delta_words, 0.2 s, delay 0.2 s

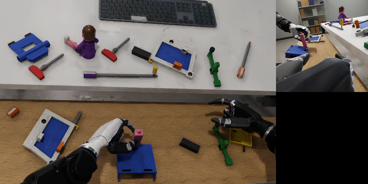R 327 724 469, -100 2 5, 5 15 99, 56, tips -22 81 169, -24 151 176, -27 102 120, -46 104 116, -64 103 111. L 105 745 378, 87 48 10, -9 -5 100, 16, tips -5 95 163, -4 134 173, 7 99 122, 26 105 118, 44 109 116. Camera 713, 12 81 58, 99 -14 0

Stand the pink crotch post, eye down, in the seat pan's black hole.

R right 0 tipaway 0 open 5t500500500i500500500 L left 4 up 13 near 14 tipnear 3 tipleft 2 close 16t500500500i500500500
